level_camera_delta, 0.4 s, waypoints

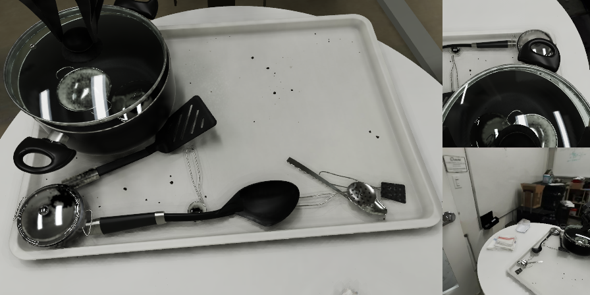R -209 361 368, -1 77 -63, -100 -3 -1, 43. Camera 539, 0 89 45, 100 1 0

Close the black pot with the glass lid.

R504496498499498499457
